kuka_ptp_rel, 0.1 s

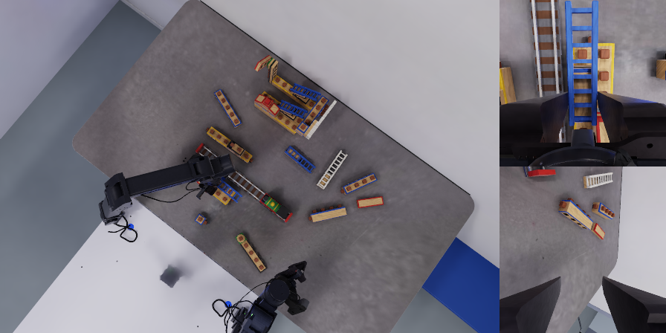R joints 3 41 34 -28 14 97, 271 -329 183, 79 -18 -58, 58 -9 81, 46. L joints -35 115 95 -64 7 -122, 327 60 94, 0 -17 -99, -100 3 0, 31. Camera 296 -116 1526, 10 9 -99, 61 -79 -1

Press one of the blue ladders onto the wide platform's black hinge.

R: GRIP(45.5)
L: PTP_REL {A1 0.01, A2 0.07, A3 0.02, A4 0.04, A5 -0.01, A6 0.01}
L: GRIP(0.0)
